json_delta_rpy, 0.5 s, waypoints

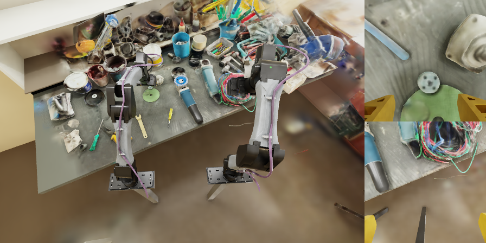R 269 -277 308, 44 1 -90, -1 -100 -2, 93. L 548 163 56, 41 -5 -91, -11 -99 0, 54. Camera -197 -13 925, 48 -1 -88, -6 -100 -2

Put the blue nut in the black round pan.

{"right": {"position": {"x": -0.1, "y": 0.0, "z": 0.1}}, "left": {"position": {"x": 3.1, "y": -6.6, "z": -35.5}, "rotation": {"roll": -0.6, "pitch": 0.0, "yaw": -0.4}}}
